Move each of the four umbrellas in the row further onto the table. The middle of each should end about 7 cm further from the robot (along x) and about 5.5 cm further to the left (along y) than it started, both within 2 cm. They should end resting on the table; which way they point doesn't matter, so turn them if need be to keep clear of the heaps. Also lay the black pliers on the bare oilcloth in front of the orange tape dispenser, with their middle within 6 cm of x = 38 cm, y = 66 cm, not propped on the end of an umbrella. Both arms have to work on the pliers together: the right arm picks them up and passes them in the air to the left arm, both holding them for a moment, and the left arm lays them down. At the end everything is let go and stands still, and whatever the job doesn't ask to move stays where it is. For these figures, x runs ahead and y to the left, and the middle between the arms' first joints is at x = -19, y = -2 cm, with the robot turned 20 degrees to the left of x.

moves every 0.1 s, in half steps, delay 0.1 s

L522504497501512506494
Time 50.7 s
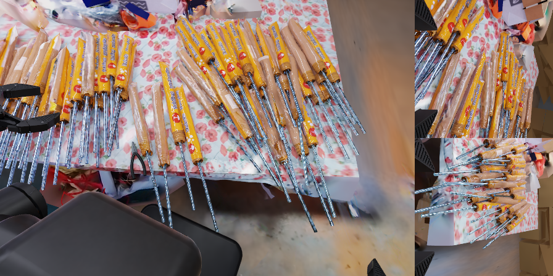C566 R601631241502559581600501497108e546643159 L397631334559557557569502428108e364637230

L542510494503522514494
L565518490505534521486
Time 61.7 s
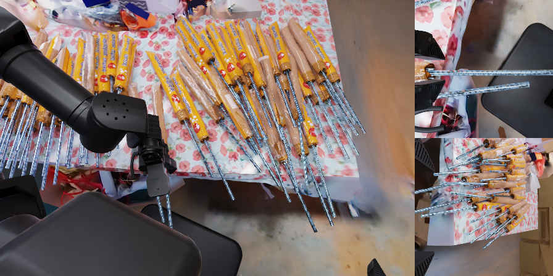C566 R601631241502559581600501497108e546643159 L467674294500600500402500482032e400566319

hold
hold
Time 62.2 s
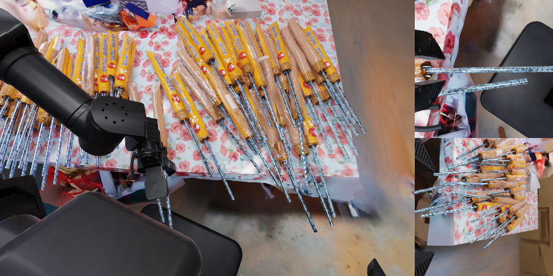C566 R601631241502559581600501497108e546643159 L466676293500600501402501483032e400567320

L499548496500498500500
L497540497
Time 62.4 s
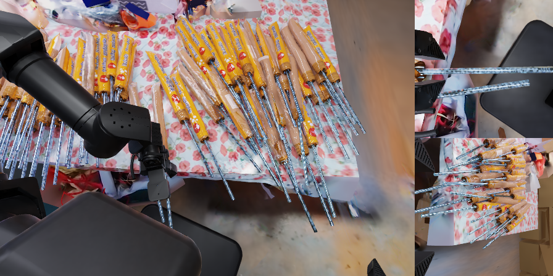C566 R601631241502559581600501497108e546643159 L467681293501600501402501482032e403570321

L497532497
L498518500500500500468
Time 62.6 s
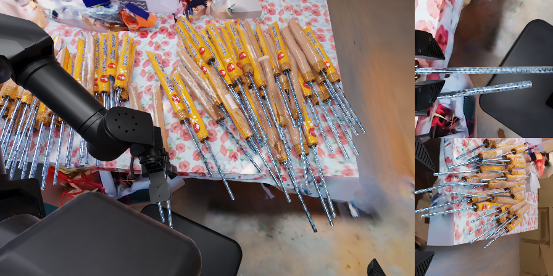C566 R601631241502559581600501497108e546643159 L467684292501600501402501482032e404572321

L496508501500500500468
L498502500500500500478
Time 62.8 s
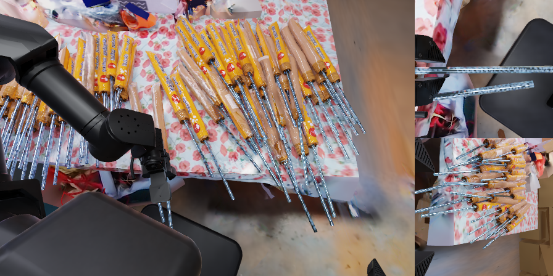C566 R601631241502559581600501497108e546643159 L466686292500600501402501482017e405573322

L500502500500500500490
L504502517500496500489
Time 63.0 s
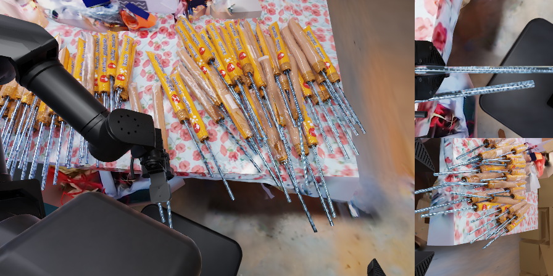C566 R601631241502559581600501497108e546643159 L466686292500600501402501482012e405573322

L509502537498490500489
L516500562500486500490
